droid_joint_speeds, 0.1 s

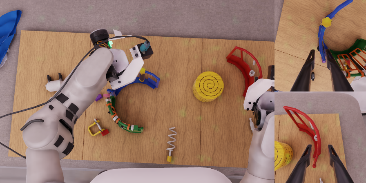R joints -14 -16 -14 -10 13 2 61, 325 -283 144, 73 -14 -67, -14 -99 5, 27. L joints -74 16 -69 38 -63 -32 68, 354 51 152, 8 -25 -96, -94 -34 1, 19. Camera 141 26 1058, 18 0 -98, -3 -100 0

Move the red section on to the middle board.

[0.03, 0.05, -0.07, -0.01, 0.02, 0.00, 0.02, 0.34, 0.00, 0.00, 0.00, 0.00, 0.00, 0.00, 0.00, 0.52]
